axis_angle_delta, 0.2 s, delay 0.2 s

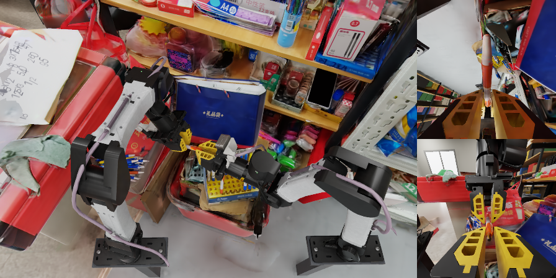R 239 104 181, 45 89 5, 89 -45 0, 11. L 260 151 179, -23 -45 -86, 90 -43 -2, 13. Camera -158 87 959, 49 0 -87, -1 -100 0

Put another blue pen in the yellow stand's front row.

right position: -0.2 -0.3 0.4; rotation: -0.99 -0.06 0.11 1.0; gripper: 0.0
left position: 0.1 0.5 0.6; rotation: 0.01 -0.57 -0.82 1.8; gripper: 2.2
